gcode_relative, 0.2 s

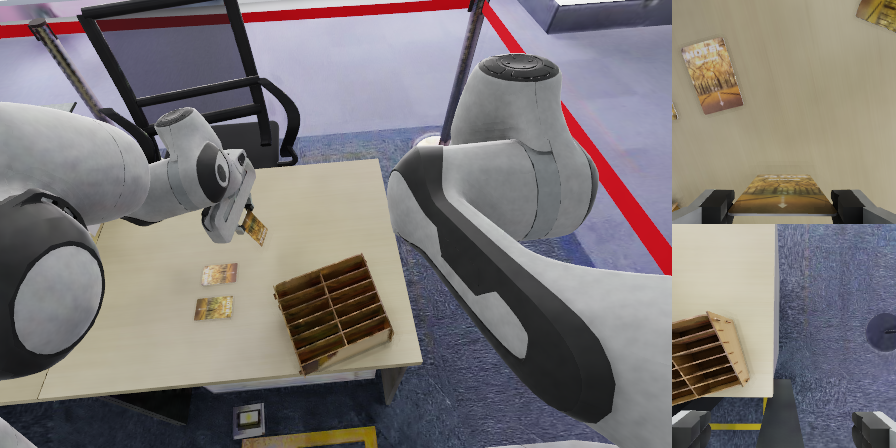R 336 -253 309, 1 -2 -100, 0 -100 2, 78. L 551 131 131, -4 -19 -98, 97 -24 1, 53. Camera 34 -61 777, 59 -2 -81, -9 -100 -4

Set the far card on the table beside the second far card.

T2 G91 G1 X8.1 Y13.3 Z-20.3 A-0.8 B0.5 C5.8 S49.5
